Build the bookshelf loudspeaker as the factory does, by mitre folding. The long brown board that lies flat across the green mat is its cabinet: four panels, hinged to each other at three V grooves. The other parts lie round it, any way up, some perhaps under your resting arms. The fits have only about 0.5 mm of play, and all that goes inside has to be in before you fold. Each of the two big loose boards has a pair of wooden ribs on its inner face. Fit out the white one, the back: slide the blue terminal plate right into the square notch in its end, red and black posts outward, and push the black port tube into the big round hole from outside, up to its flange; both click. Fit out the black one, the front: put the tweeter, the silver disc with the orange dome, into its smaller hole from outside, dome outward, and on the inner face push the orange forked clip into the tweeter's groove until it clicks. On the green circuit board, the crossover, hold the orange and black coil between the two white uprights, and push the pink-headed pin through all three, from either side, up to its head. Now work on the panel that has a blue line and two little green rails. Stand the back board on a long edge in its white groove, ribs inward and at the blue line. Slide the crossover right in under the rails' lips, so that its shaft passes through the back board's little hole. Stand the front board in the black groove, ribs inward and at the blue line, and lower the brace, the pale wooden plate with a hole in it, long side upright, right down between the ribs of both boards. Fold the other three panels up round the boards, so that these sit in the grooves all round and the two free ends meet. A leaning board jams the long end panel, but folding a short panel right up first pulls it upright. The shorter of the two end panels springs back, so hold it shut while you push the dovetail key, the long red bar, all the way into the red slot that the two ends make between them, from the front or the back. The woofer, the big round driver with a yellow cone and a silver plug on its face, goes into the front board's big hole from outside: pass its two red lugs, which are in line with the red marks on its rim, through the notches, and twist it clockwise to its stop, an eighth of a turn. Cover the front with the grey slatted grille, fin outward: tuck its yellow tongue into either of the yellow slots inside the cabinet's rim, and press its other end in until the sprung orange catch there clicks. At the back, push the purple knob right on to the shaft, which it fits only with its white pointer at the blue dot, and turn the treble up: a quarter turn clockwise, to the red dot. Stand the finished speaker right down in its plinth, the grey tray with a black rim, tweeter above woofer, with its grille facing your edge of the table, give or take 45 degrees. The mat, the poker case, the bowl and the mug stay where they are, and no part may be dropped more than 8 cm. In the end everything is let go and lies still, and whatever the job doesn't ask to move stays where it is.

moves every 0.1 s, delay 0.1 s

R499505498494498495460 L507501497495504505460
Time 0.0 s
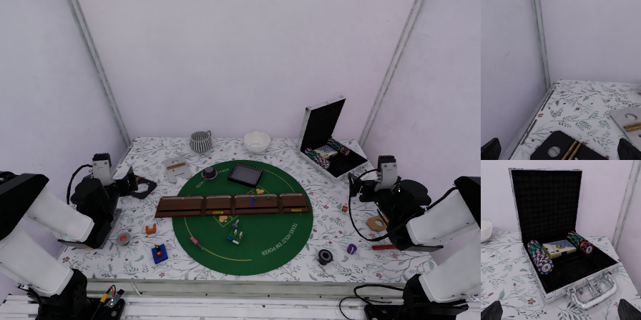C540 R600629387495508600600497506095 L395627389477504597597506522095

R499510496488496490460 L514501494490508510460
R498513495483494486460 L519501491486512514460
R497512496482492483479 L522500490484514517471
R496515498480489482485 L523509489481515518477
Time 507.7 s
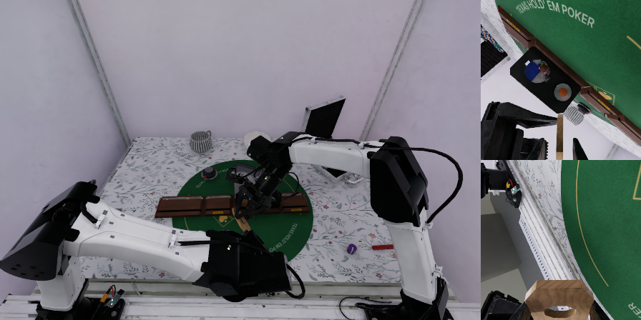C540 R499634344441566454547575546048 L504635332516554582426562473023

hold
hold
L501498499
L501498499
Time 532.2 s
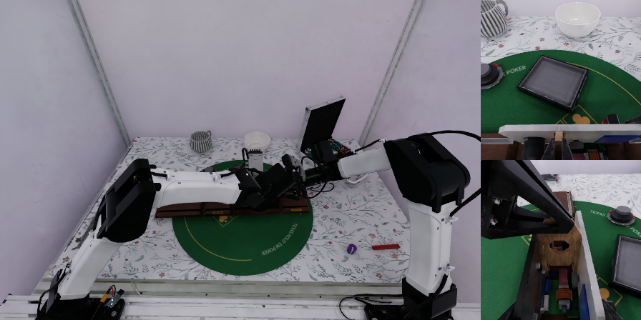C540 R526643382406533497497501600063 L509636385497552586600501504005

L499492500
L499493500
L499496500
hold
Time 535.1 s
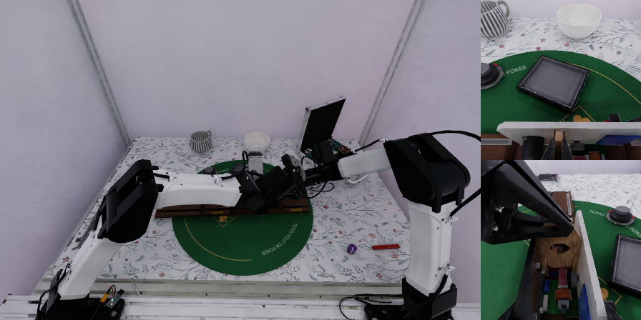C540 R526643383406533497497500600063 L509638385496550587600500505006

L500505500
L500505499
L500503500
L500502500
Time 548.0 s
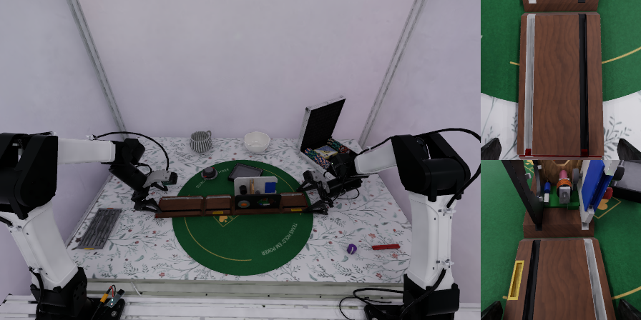C540 R552661383415552498497499600095 L432655377549587502505499400094

R499505500
R500503500
R500503500
R500503500
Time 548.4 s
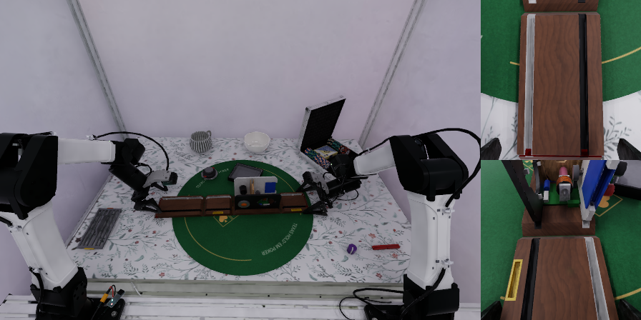C540 R552662383415552498498499600095 L432655377549587502505499400094

R500503500
R500503500
R500503500
R500503500
R500503500
R501503500
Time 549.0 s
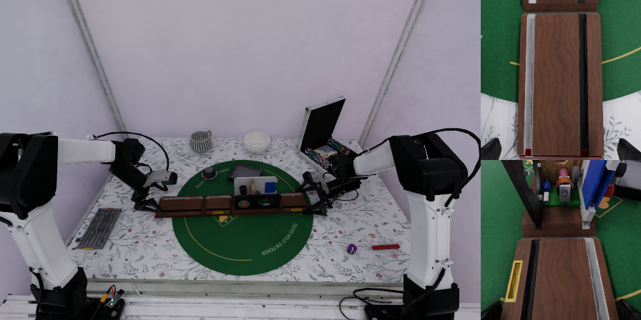C540 R551662383414551498497500600095 L432655377549587502505499400094

R501503500
R501503500
R501503500
R500500500500500500500
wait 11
L501504500
L501507500
L501510499
L501511499
L501513499
L502514501
L502515501
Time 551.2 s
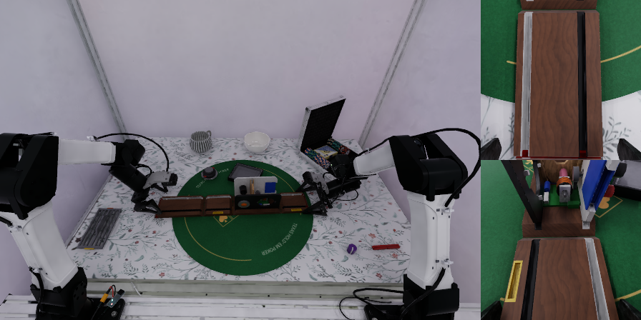C540 R551662383414551498497500600095 L432656376549587502505499400094

L502514500
L501512500
L501509500
L501508501
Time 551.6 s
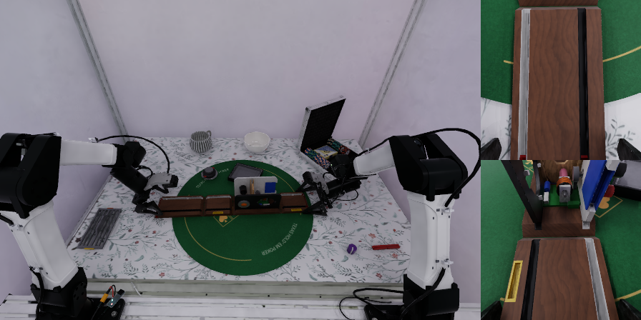C540 R551662383414551498497500600095 L432657376549587502505500400094

L501508500
L501508500
L501508500
L500505500
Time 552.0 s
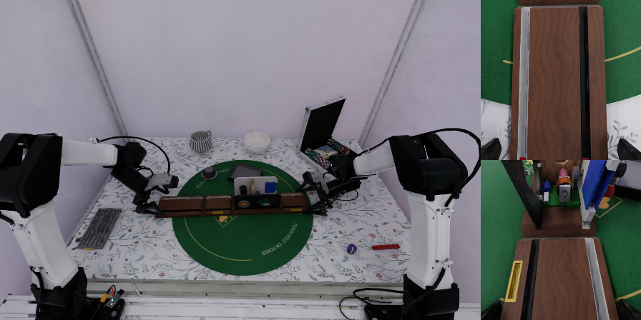C540 R551662383414551498497500600095 L433658377549587502505499400094

L500502501
hold
hold
hold
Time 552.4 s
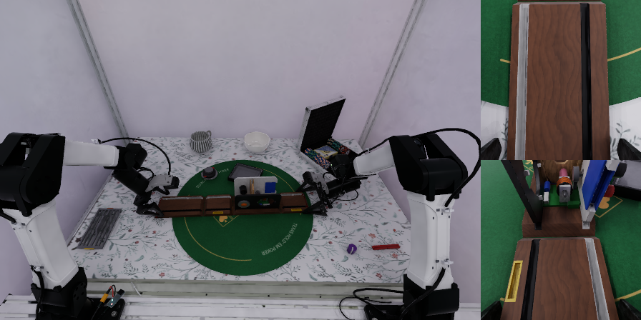C540 R551662383414551498497500600095 L433659377549587502505499400094

L500503499
L500506500
L501508500
L501507501
L501508501
L501508501
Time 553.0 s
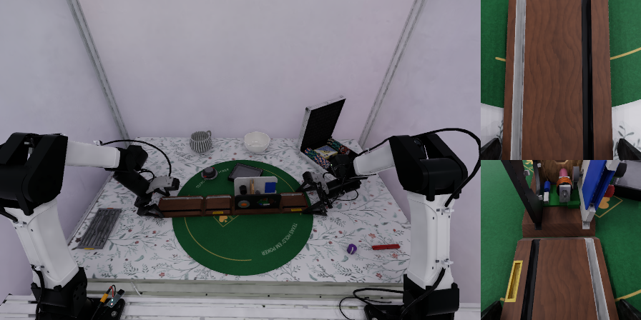C540 R551662383414551498497500600095 L433661377549587501505499400094

L501507500
L501505500
hold
hold
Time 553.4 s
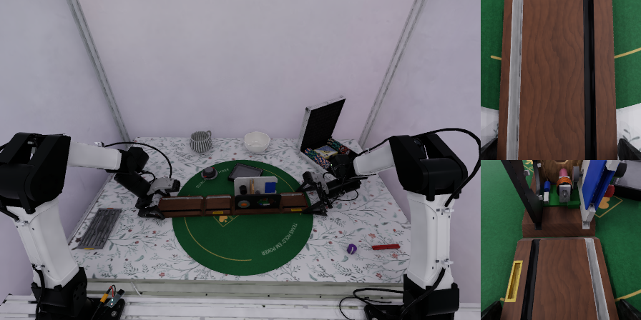C540 R551662383414551498497500600095 L433663377549587502505499400094

hold
hold
R500500500500500500483 L500500500499500500487
R500500500500500500483 L500500500499500500487
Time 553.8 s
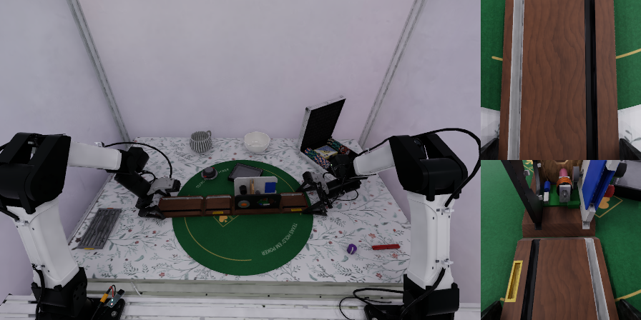C540 R551662383414551498497500600089 L433663377549587502505499400090

R500500500500500500488 L500500499499500500491
R500500500500500500492
R500500500500500500492
R500500500500500500492
L500500499499500500506
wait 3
R500497500500500492490
R500494500500500485490
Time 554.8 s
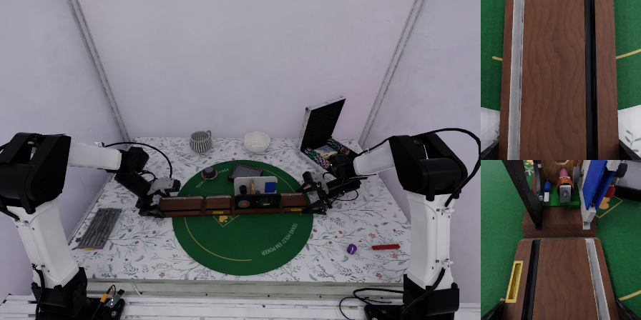C540 R551662383414551498498500600086 L433663377549587502505499400086

R499491500501500478490
R497487500502500472490
R496486500502500469490
R496486500502500468490
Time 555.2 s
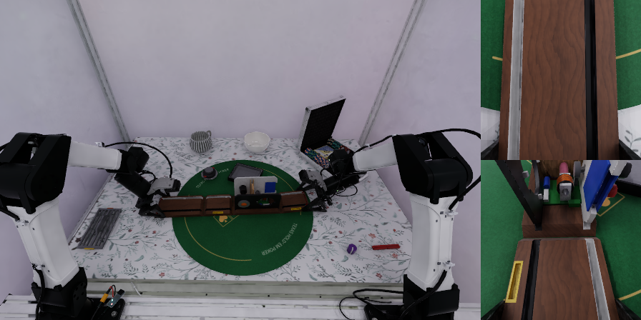C540 R551659383424565498497500600086 L433663377549587502505499400086

R495487499501501468490
R495488499502501469490
R494489498502501469490
R493489498502501470490
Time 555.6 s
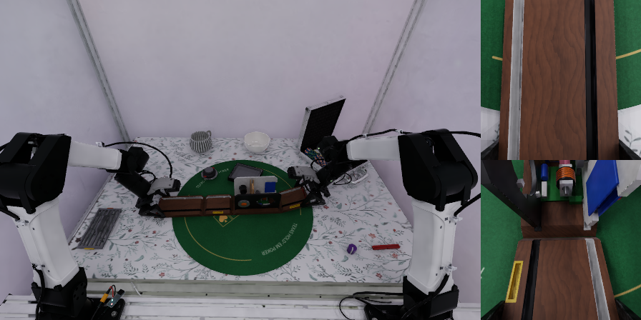C540 R549654383445583499497500600086 L433663377549587502506499400086

R492490498502501470490
R492491498502501471490
R492492498501501472490
R492492498501501472490
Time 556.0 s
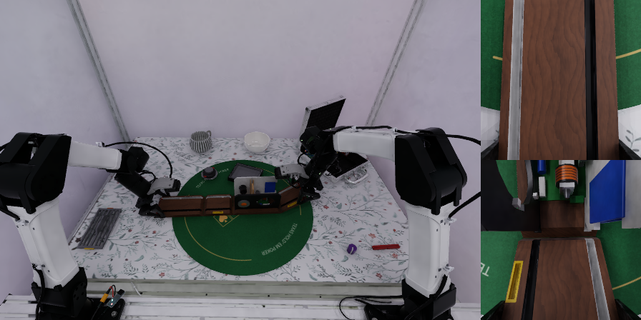C540 R546651383470595500497499600086 L433663377549587502505499400086

R493493497501501473490
R494494497501501474490
R497496497500501481490
R501499498500501488490
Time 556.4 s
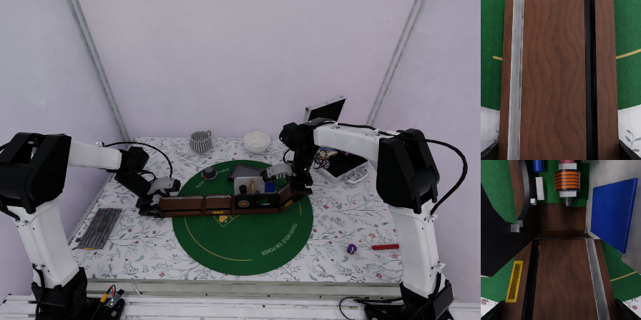C540 R543648382492600501497498600086 L433663377549587502505499400086

R504501498500501494490
R504501499500501496490
R503501499500500497490
R503501499500500497490
R503501499
R503501499
R503501499500500497514
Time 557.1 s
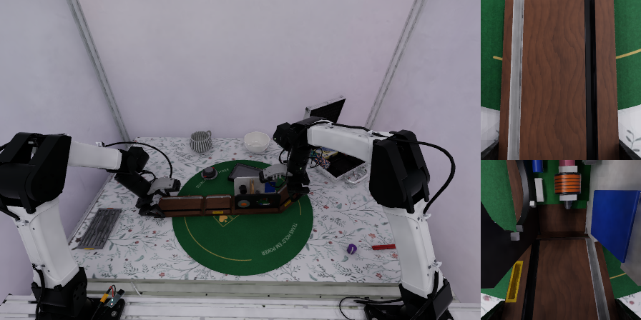C540 R542648382497600502497498600086 L433663377549587502505499400086

R503501499500500497510
R503501499500500497509
R502497499
R502492501
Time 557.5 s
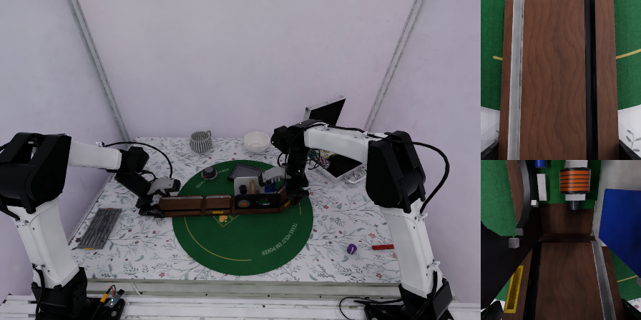C540 R542650382500600501495499600095 L433663377549587502505499400086

R501492502
R501492502
R500493502
R500493502
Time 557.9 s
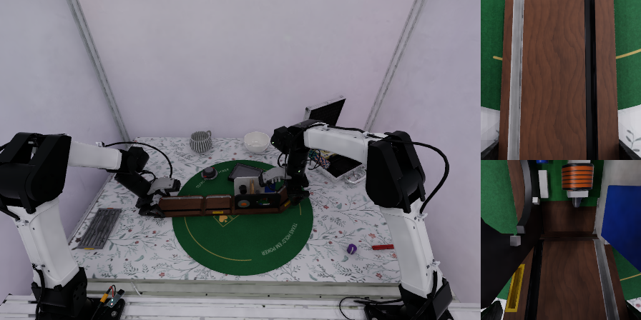C540 R543650381501600500496500600095 L433663377549587502505499400086

R500493502
R500493502
R500493502
R499494501
R499496501
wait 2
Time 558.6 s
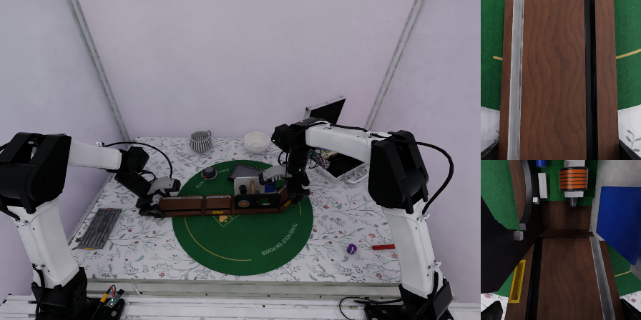C540 R542648382500600502496498600095 L433663377549587502505499400086

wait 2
R500491501499500501500
R501480502500500502500
R501471501500500503500
R502468499499500504500
